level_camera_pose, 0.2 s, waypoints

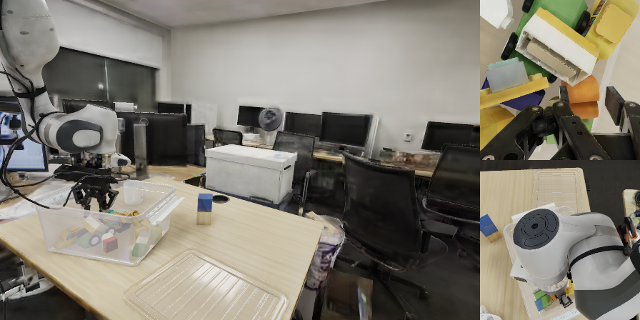R -439 379 679, -12 99 -1, -99 -12 -3, 41. Camera 433, 2 24 97, 100 -7 0
R390595420488599499401488497041

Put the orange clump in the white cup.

R391597420490599499401490494042
